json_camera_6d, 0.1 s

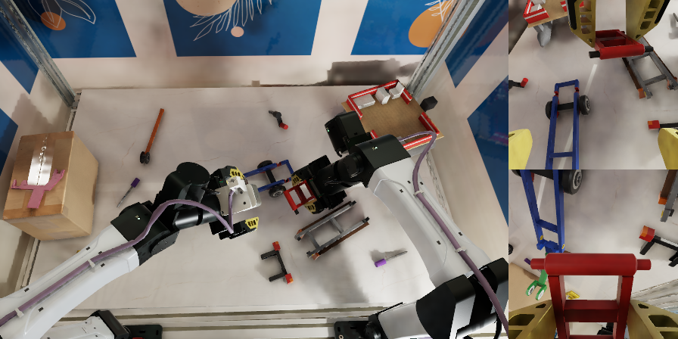R 108 54 775, -50 35 79, 47 88 -8, 45. L -15 63 732, 72 -9 68, 31 93 -20, 84. Camera 905, 0 -48 -88
{"right": {"position": [0.108, 0.054, 0.775], "rotation": [0.722, -0.332, 0.606, 0.473, 0.877, -0.082], "gripper": 0.045}, "left": {"position": [-0.015, 0.063, 0.732], "rotation": [0.614, -0.360, -0.702, 0.312, 0.928, -0.203], "gripper": 0.084}}

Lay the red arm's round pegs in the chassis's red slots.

{"right": {"position": [0.072, 0.048, 0.776], "rotation": [0.720, -0.192, 0.667, 0.372, 0.918, -0.136], "gripper": 0.000}, "left": {"position": [-0.015, 0.063, 0.732], "rotation": [0.614, -0.360, -0.702, 0.312, 0.928, -0.203], "gripper": 0.085}}
